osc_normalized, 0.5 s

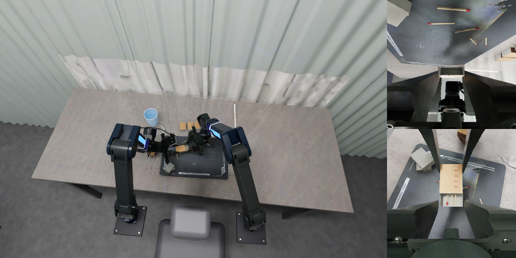R 373 41 82, -18 59 -79, 96 29 0, 41. L 354 104 85, 21 -75 -62, 96 27 0, 36. Camera -100 -21 1161, 48 3 -88, 6 -100 0

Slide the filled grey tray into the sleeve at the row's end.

[0.089, -0.053, -0.002, -0.186, -0.051, -0.011, 0.03, 0.000, 0.002, -0.001, 0.003, -0.001, 0.002, 0.38]
